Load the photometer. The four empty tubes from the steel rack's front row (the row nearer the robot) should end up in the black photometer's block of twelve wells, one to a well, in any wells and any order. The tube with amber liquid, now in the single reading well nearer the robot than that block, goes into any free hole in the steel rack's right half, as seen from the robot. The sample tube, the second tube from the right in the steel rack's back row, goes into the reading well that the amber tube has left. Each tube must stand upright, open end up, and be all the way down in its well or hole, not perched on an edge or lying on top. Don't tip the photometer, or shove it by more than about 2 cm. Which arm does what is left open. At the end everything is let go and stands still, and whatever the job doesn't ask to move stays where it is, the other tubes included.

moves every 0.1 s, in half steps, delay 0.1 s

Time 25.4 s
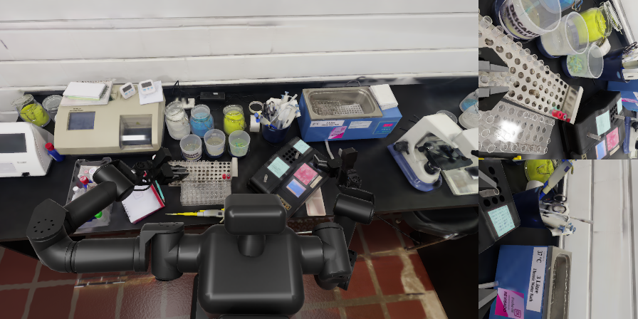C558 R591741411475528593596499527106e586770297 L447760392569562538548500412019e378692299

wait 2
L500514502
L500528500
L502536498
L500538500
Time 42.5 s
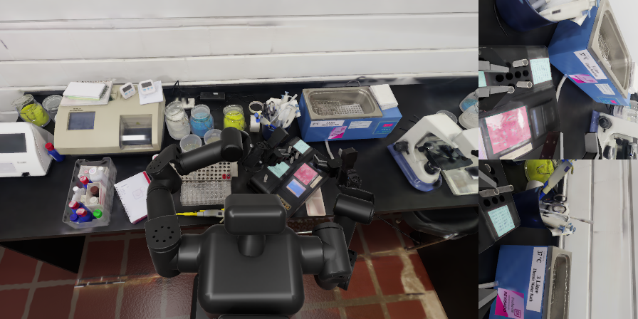C558 R591741411475528593596499527106e586770297 L549748408566562543554501416018e436723364

L387514479500486498500
L385514480500484498500
L384516478500484500500
L387514479500482500500
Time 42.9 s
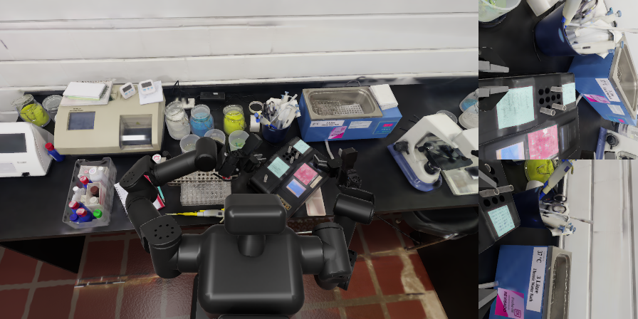C558 R591741411475528593596499527106e586770297 L525751404561561550563500422018e415727353

L387514479500482500500e416508420
L385516480500482500500e419500411
L385518480500482500500
L385516480500482500500
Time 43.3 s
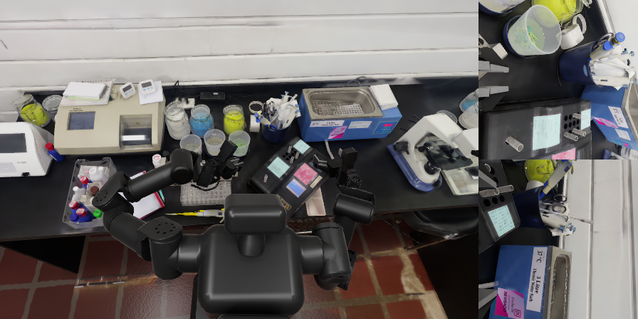C558 R591741411475528593596499527106e586770297 L501754400554561557573500431018e397725336

L385516480498482502500
L383518480498484502500
L383518480500486502500
L384520478500486502500
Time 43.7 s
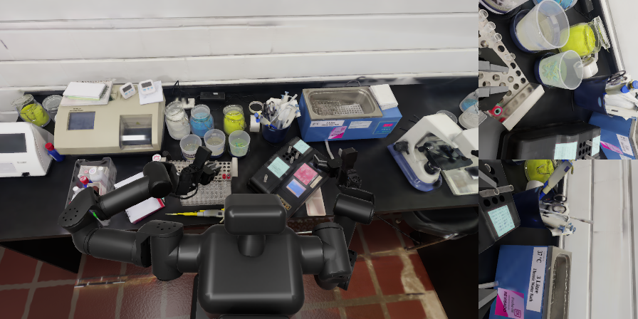C558 R591741411475528593596499527106e586770297 L477757396547561563580499441018e383713316

L393520479498488502500
L419520482496492502500
L444514487
L473508493
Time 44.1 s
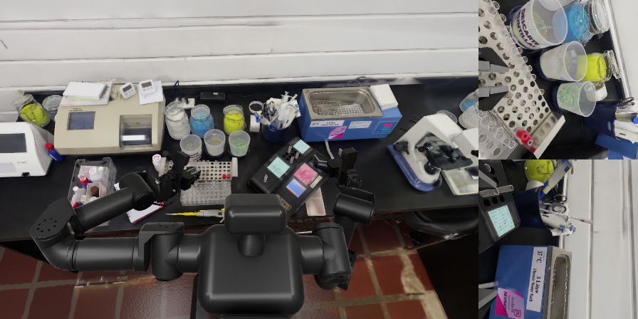C558 R591741411475528593596499527106e586770297 L458760393543561566584500446018e378696301

L490504499
hold
hold
L500514502
L500528502
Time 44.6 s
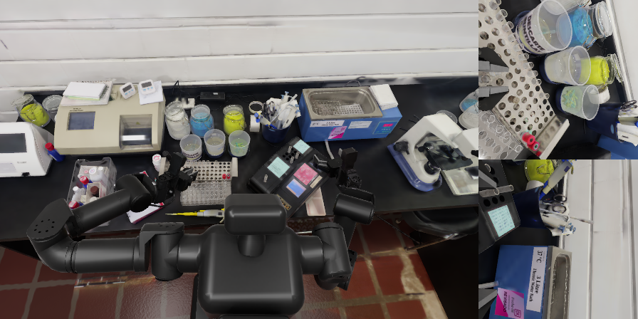C558 R591741411475528593596499527106e586770297 L456761392542562566584500446018e378693299

L500538498
L500540498
L500524498
L500508500
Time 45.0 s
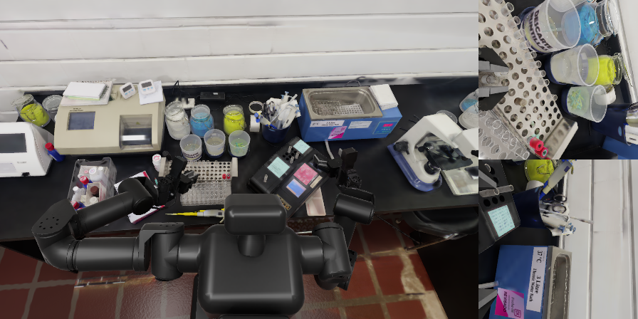C558 R591741411475528593596499527106e586770297 L456767392542562566584500446018e378696301

hold
hold
L500500500502500500481
L500500500502500500481
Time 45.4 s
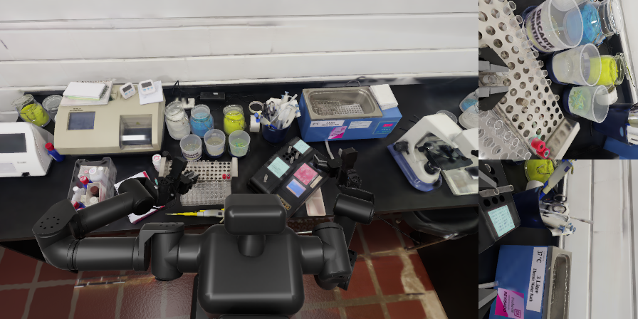C558 R591741411475528593596499527106e586770297 L456768393542562566584500446014e378697301

L500502498500500500490
L500502500500500500490
L500488502500500500490
L500474502
L500454504
